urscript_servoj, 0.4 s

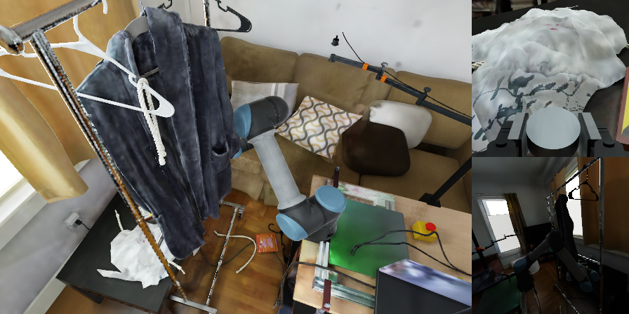R joints -222 -36 97 -120 -31 -125, 642 -106 664, 37 82 -43, 91 -42 -1, 28. Camera 169 622 1780, 21 -64 -74, -95 -32 0
servoj([-3.8660, -0.6286, 1.6982, -2.0875, -0.5334, -2.1824])
rq_move(171)

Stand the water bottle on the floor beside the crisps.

servoj([-3.9974, -0.7080, 1.8588, -2.2947, -0.5005, -2.0450])
rq_move(254)
